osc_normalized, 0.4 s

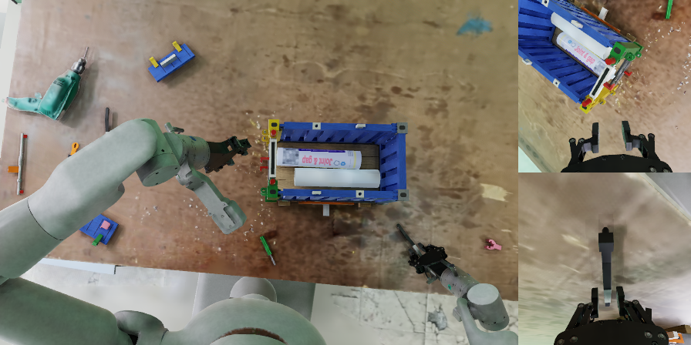R 255 -398 29, 34 26 -90, -65 76 -2, 23. L 385 101 334, 18 -41 -89, -61 67 -43, 29. Camera 265 32 1150, 12 2 -99, 16 -99 0

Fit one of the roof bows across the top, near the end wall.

[0.012, 0.010, -0.025, 0.000, 0.000, 0.000, 0.38, 0.000, 0.000, 0.000, 0.000, 0.000, 0.000, 0.14]
